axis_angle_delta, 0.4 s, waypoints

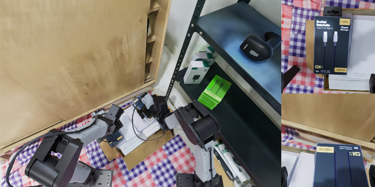R 401 22 376, 61 59 -53, 74 -67 11, 98. L 232 201 383, 22 18 -96, 64 -77 0, 98. Camera -8 31 1226, 49 1 -87, 4 -100 2

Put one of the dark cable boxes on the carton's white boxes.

right position: 2.0 -0.2 -1.2; rotation: 0.40 -0.75 0.52 2.5
left position: 0.0 0.2 -0.2; rotation: 0.93 -0.34 0.14 1.0
